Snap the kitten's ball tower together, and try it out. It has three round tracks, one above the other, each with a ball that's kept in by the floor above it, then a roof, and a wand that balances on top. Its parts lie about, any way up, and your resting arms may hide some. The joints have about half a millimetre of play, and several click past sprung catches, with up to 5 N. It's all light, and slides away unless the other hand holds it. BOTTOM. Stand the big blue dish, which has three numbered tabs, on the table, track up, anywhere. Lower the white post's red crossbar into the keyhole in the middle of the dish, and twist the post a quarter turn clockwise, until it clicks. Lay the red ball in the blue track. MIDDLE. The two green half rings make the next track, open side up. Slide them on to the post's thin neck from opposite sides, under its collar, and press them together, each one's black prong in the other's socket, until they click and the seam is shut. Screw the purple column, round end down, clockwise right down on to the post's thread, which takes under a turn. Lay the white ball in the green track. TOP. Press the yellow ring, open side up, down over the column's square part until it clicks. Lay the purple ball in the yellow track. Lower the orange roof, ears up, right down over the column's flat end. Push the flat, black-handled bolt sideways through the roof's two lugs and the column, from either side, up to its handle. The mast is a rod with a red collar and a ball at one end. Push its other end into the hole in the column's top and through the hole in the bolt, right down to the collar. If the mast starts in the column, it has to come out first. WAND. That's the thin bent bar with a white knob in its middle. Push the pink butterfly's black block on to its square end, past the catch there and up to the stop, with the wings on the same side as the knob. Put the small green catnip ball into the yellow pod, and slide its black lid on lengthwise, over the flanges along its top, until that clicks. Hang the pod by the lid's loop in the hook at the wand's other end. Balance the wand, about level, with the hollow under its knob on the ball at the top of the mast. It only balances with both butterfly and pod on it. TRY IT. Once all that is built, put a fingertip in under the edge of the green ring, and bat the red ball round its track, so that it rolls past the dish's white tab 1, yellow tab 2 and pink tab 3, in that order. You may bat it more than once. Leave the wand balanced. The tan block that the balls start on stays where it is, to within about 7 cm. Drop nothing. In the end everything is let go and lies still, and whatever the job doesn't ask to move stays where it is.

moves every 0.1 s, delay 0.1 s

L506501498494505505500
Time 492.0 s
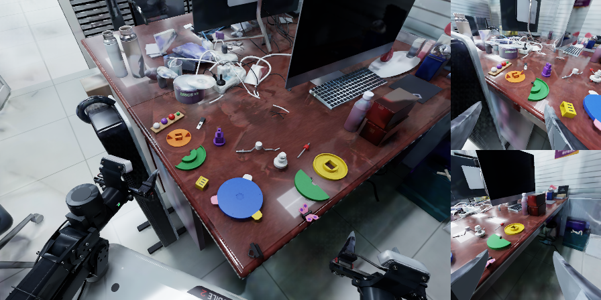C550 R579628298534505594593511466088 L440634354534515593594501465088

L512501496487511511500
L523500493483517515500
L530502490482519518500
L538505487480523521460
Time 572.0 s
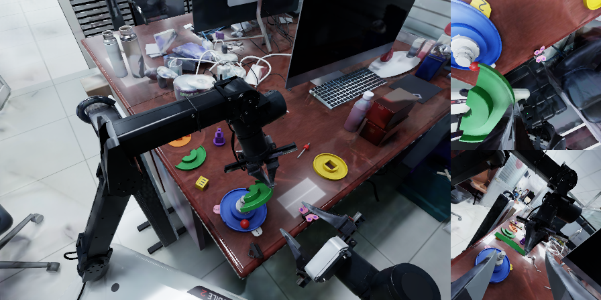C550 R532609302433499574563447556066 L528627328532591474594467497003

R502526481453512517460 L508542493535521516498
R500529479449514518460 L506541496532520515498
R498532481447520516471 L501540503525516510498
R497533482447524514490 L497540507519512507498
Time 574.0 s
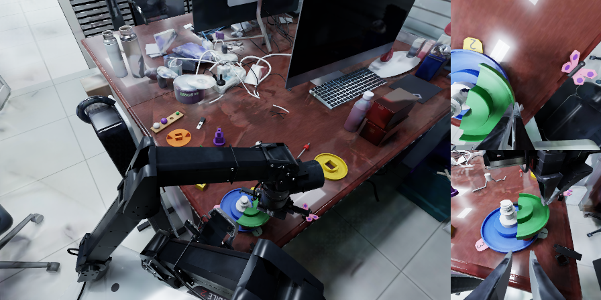C550 R501652316561543567572506431024 L529649326509599514591498458003

R500511522498499494500
R508509510496499493500
R508508500496498492500
R508509498496498492500
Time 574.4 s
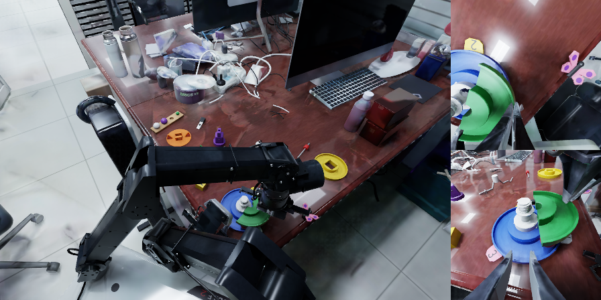C550 R500655323561542568572508431024 L529649326509599514591498458003

R508509497496499492500
R507508497496499493500
R507510496495499494500
R507513495494500495500
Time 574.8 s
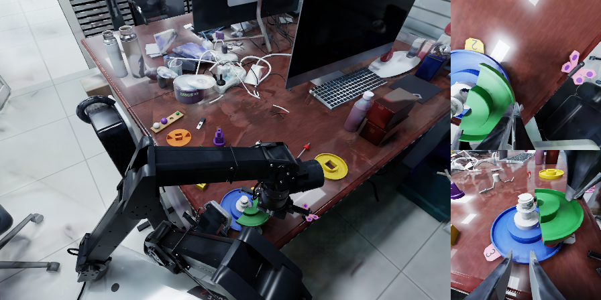C550 R500657324560539569573508432024 L529649326509599514591498458003

R507513494494501495500
R508513493493501496500
R508512493492502497500
R507513492492502498500
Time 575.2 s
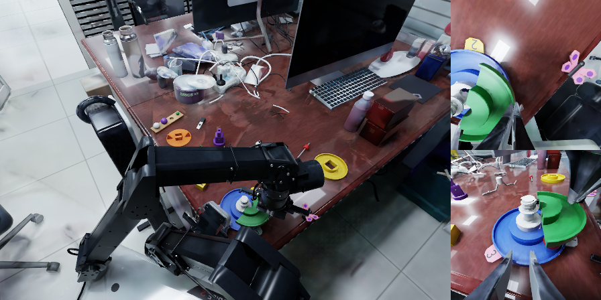C550 R500657324560536571574507433024 L529649326509599514591498458003

R508513492491502498500
R508512492491502498500
R508513492491502498500
R507513492491503498500
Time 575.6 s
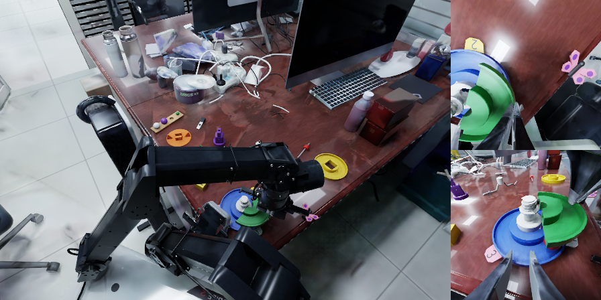C550 R500657325560536571575506434024 L529649326509599514591498458003

R507513492491503498500 L499503501501498500498
R508512492492503498500 L498506502502497500498
R508512492492502498500 L499506502502496499498
R508512492492502498500 L501502502501497499498
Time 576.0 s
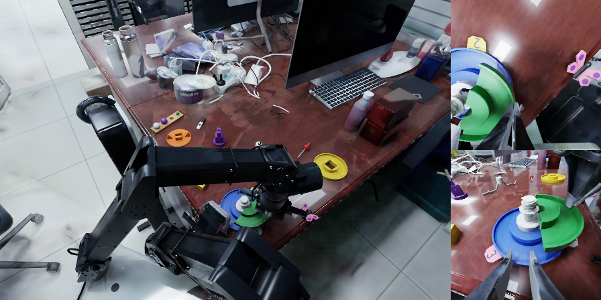C550 R500657325561536571574506433024 L528651326507599516592500460003

R507513492492502498500 L503500501
R508513491491503498500 L503499501
R508512491491503498500
R508512491491503498500
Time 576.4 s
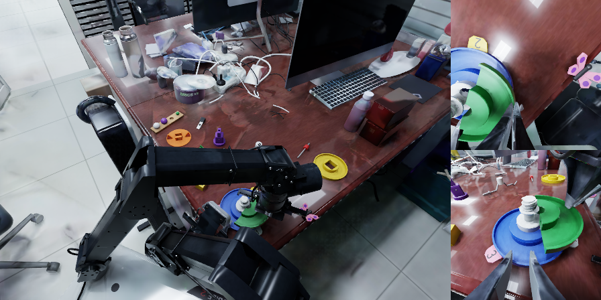C550 R500657325561536571574507433024 L528651326508598516592499461003

R507513492492502498500
R507513492492502498500
R508512491491502498500
R508512491491502498500
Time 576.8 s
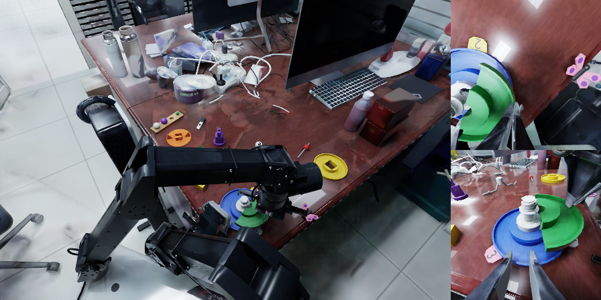C550 R500657325560536571574507433024 L528650326508598516592498461003

R508513491491502498500
R508513491491502498500
R508513491491502498500
R507513491491503498500
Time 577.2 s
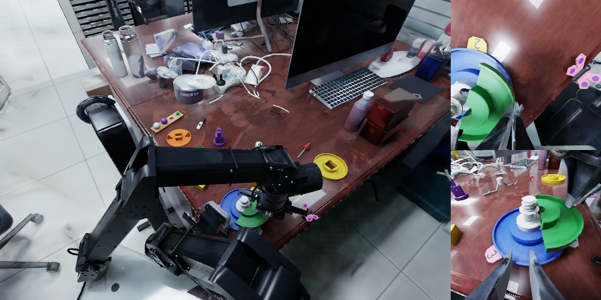C550 R500657325560536571575507434024 L529651326508598516592499462003

R507513491491503498500
R508512491491503498500
R508512491491502498500
R507513491491502498500
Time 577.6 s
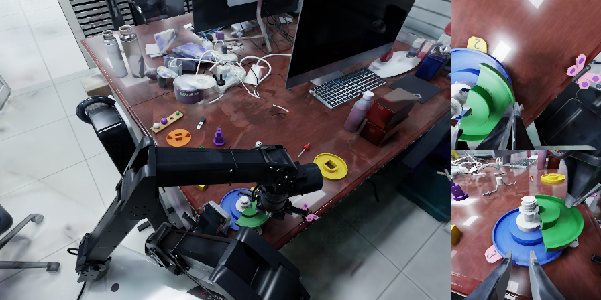C550 R500657325560536571574507434024 L529651326508598516592499462003

R507513491491502498500
R508512491491502498500 L500501500
R508513491491502498500
R508513491491502498500
R507512491491503498500
R508513491491503498500
R508513491491503498500
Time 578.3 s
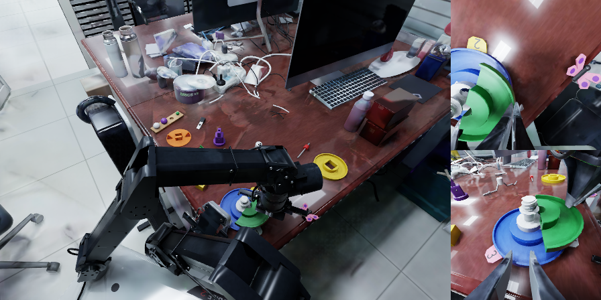C550 R500657325560536571574507433024 L529651326508598516592499462003

R507513491491502497500
R507512491491502497500
R507512491491502498500
R507513491491502498500
R507513491491502497500
R508513491491502497500
R508512491491502497500
R507512491491502498500
R508512491491502497500
R508513491491502497500
R508513491491502497500
R508512491491502497500
R508512491491502497500
R508512491491502497500
R508513491491502497500
R507512491491502498500
R507512492492502498500
R507512492492502498500 L497500502
R507512492492502498500 L495501504
R507512492492502498500 L495499505
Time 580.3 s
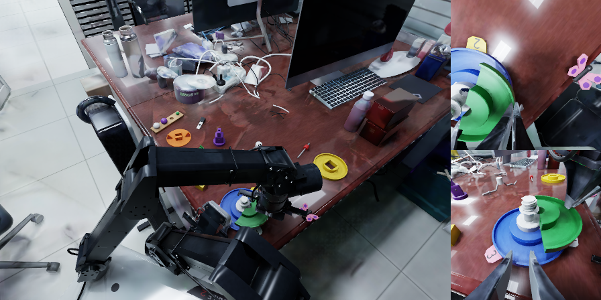C550 R500657325560536571574506433024 L528651327508598516592499462003

R507512492492502498500 L494499504
R507512492492502498500 L493499505
R507512492492502498500 L493499504
R507512492492502499500 L494499504
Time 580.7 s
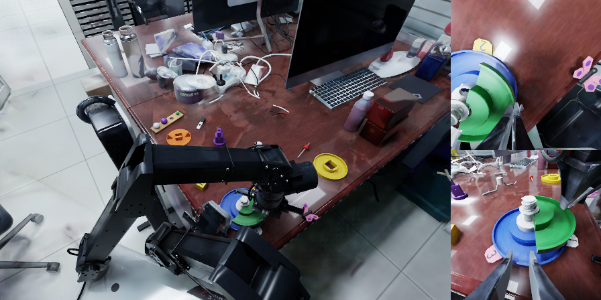C550 R500657325560536571574506433024 L526651328508598517592499462003

R507512492492502499500 L494499504500501499498
R507512492492503499500 L494499504
R507512492492503499500 L495500503
R507512492492503499500 L496500503
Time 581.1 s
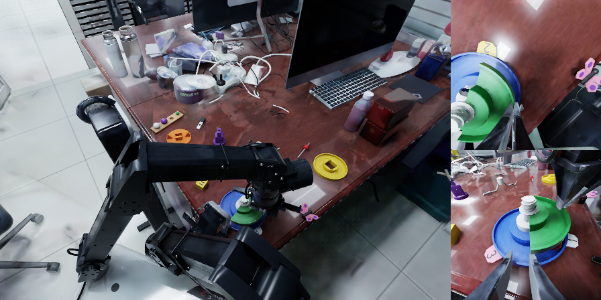C550 R500657325560536571575506434024 L525651329510598516592497461003

R507512492492503499500 L496500502
R507512492492503499500 L496500502
R507512492492503499500 L496500503
R507512492492502499500 L496500502
R507512492492502499500 L496500502
R507512492492503499500 L496500503
R506512492492503499500 L496500502
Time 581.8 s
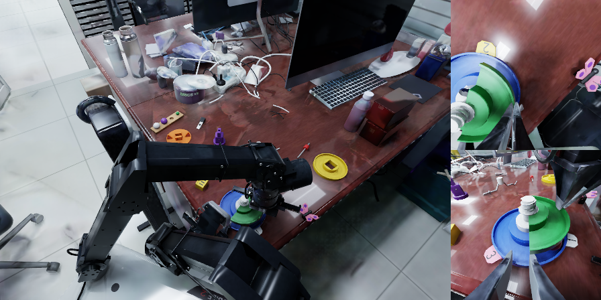C550 R500657325560536571575506434024 L525651329510598516592497461003

R506512492492503499500 L496500502
R507512492493502499500 L496500502
R507512492493502499500 L496500502
R506512492492503499500 L496500503
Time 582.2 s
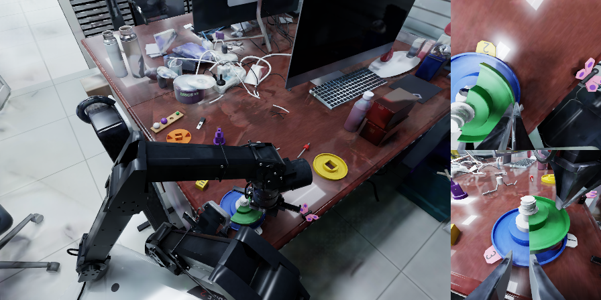C550 R500657325560535571575506434024 L525651329510598516592497461003

R506512492492503499500 L497500502
R507512492492503499500 L497500502
R506512492493502499500 L497500502
R506512492493502499500 L497500502
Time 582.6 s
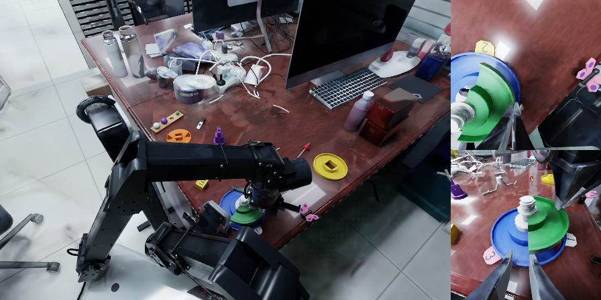C550 R500657325561536571575505434024 L525651329510598516592497461003

R506512492493503500500 L497500502
R507512492492503500500 L497500502
R506512492492503500500 L498500501
R506512492492503500500
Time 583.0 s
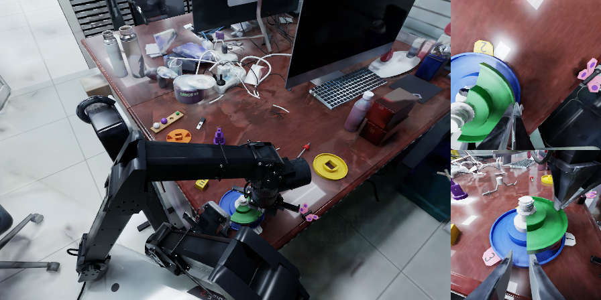C550 R500657325561536571575505434024 L524651329510598516592497461003

R506512492492503500500
R506512492492503500500
R506512492492503500500
R506512492492503500500 L501499500
R506512492492503500500 L502498499
R506512492492502500500 L502498498500500499514
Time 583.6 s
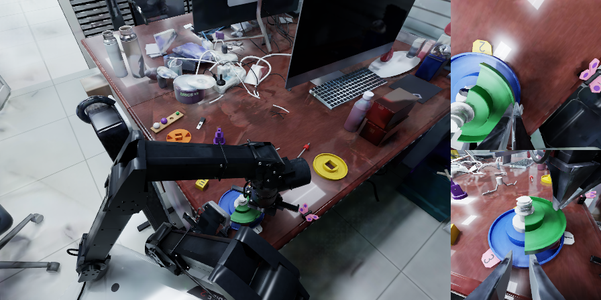C550 R500657325561536571574505433024 L524651330509598516592498461003

R506512492493502499500 L503499499500500499514
R506512492492503499500 L503499499499500499511
R506512492492503499500 L504498497
R506512492493503500500 L506498496
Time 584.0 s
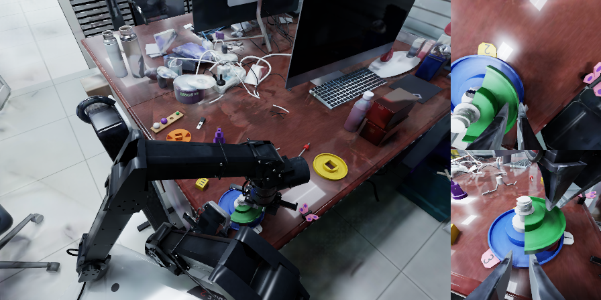C550 R500657325561536571575505433024 L523651331507598517593500462015

R506512492493502500500 L506499495
R506512492493502500500 L506499495
R503505496496501500500 L506494495
R500498500500500500500 L505488495
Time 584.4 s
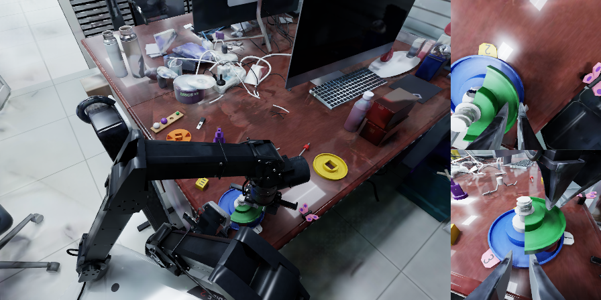C550 R500657325561535571575505434024 L523650331507598517593500462016

R498497497 L505479494
R497497494 L504473493
R494494488 L499468497
R492492484497500496500 L494467501
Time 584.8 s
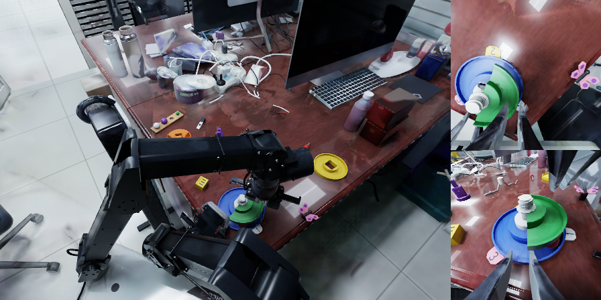C550 R498656323559537571574510433024 L523642331508598518592500462016

R496493488498500495500 L486473511
R503496494498500494500 L481479518498501499500
R506497498498500494500 L486487515
R506497499498499495500 L486493514496502500500
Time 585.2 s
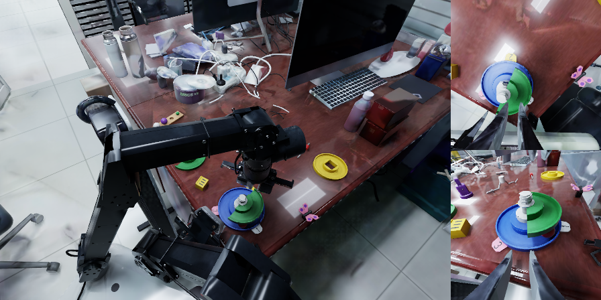C550 R495656320560538571574509433024 L515633339506598518593501463016

R505496499498499495500 L484496516495503501500
R505496499499499495500 L481496520496502501500
R504495500499499495500 L480498523496502500500
R504495500499499495500 L481499523496503499500
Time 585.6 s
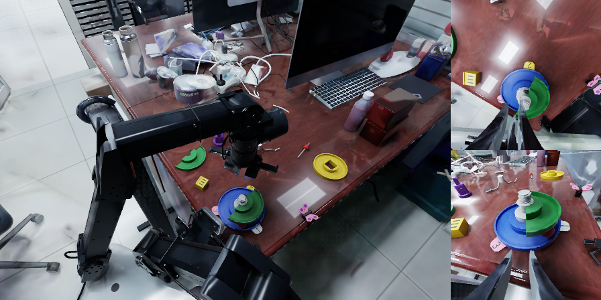C550 R496656320560538571573509433024 L507633348502599514593504462016

R504494500499499495500 L481501523496503499500
R504495500498499495500 L488500515496503499500
R505495499498499495500 L488502515496502499500
R505495499498499495500 L487504518496503498500
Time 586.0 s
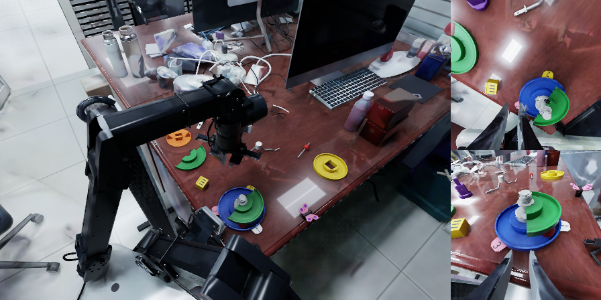C550 R495656320560538571573510433024 L499633356500599511592505460016

R505495499499499495500 L483506524496502498500
R505495499499499495500 L489504518497502498500
R505495499499499495500 L491507517496502498500
R505495500499499495500 L489510519496503498500
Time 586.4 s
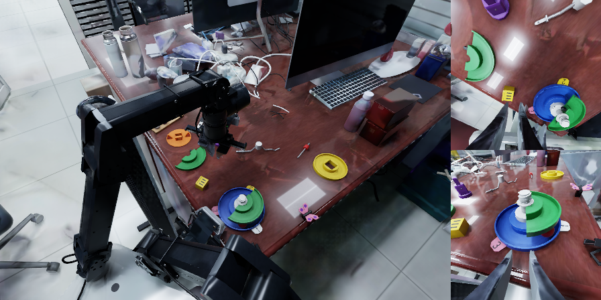C550 R496656320560538571573509433024 L491635365498600508591505459016

R504495500498499495500 L485512523496502498500
R504495500499499495500 L487513523496502497500
R504495500499499495500 L492514518496502496500
R505495499499499495500 L496513514497502496500
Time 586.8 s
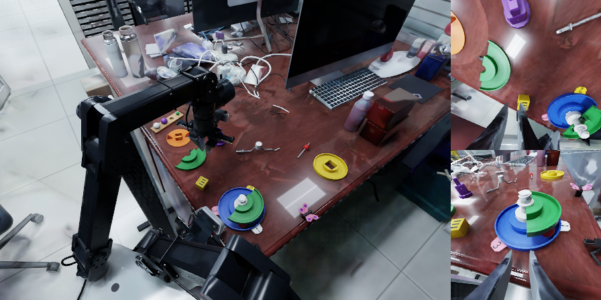C550 R495656320560538571573510433024 L482640374497600503591504459016

R505495499498499495500 L500509510498502496500
R505495499498499495500 L503511507498502496500
R505495500498499495500 L505512504498501496500
R505495500499499495500 L506511503499501496500
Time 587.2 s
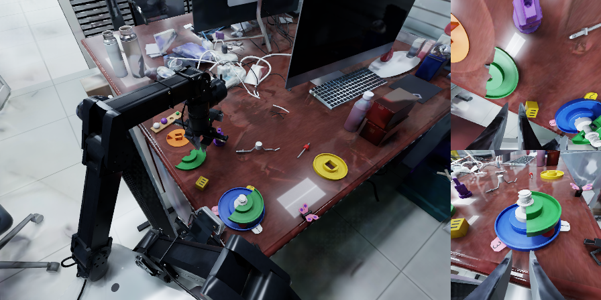C550 R495656320560538571573510433024 L479644377498600502591503458016

R504495499499499495500 L506509503499501496500
R504495499499499495500 L506508503499501496500
R505495499499499495500 L507508503499500496500
R504495500499499495500 L507508502499500497500
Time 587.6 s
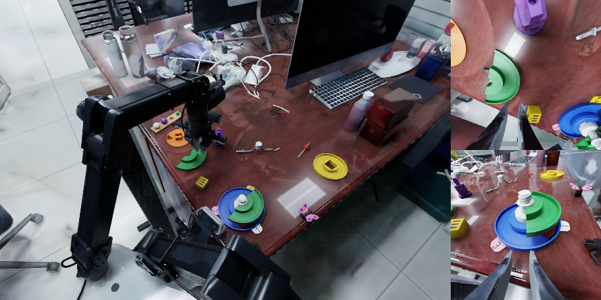C550 R496656320560538571573509433024 L478647378498600501590502457016

R504495499499499495500 L506508502499500497500
R504495499498499495500 L507505501500501496500
R505495499498499494500 L508503501500501496500
R505495499498499494500 L509500501500500496500
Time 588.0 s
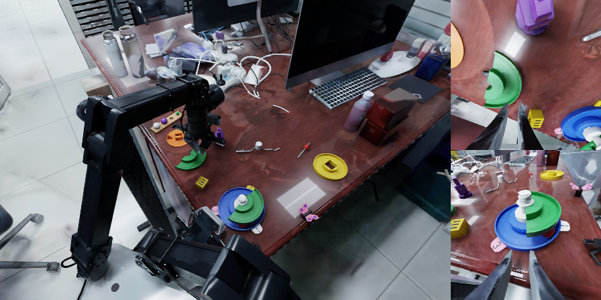C550 R496656320560538571573510433024 L478649379498600501590503457016

R505495499499499495500 L509499500500500496500
R504496500499499495500 L509499500500500496500
R504496500499499495500 L508499500500500496500
R504496500499499495500 L508499500500500496500
R504496500499499495500 L509499500500500496500
R504496500499499495500 L509499500500500496500
R504496499498499495500 L508499499499500496500
R504496499498499495500 L508499500499500497500
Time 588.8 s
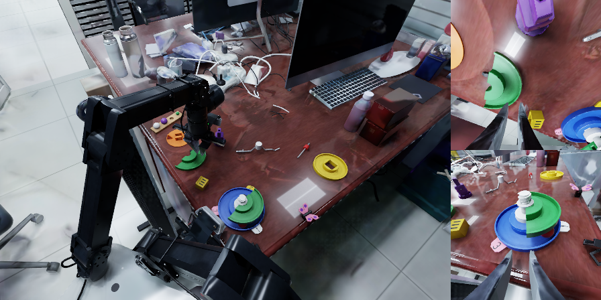C550 R496656320560538570573509433024 L478649379498600501590502457016

R504497500499499496500 L508499499500500497500
R503497500499499496500 L508500499500500497500
R503497500499499496500 L508500499500500497500
R503497500499499496500 L508499500500500496500
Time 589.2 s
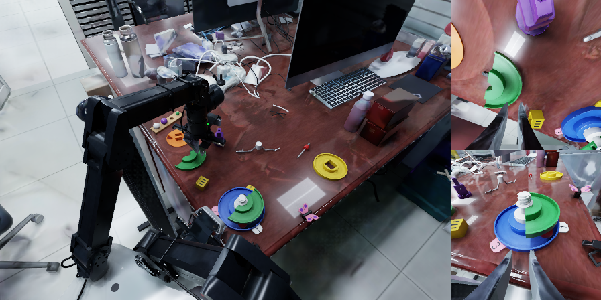C550 R496656320560538570573508433024 L478649379498600501590502457016

R503497500500499496500 L508499501500500496500
R503497500500499496500 L508499500500500496500
R502497500500499497500 L508499500500500496500
R502497500 L508499500500500496500
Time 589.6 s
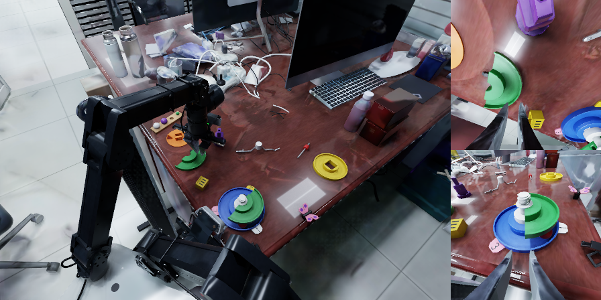C550 R496656320561537570574507433024 L478649379498600501590502457016

R502497501 L508499500500500497500
R502497501 L508499500500500497500
R502497500 L508499500500500496500
R502497501 L508499499500500496500
R502497501 L508499500500500497500
R502497501 L508499500500500497500
R501497501 L508498500500500496500
R501497501 L507499500499500496500
R501497500 L508499500500500497500
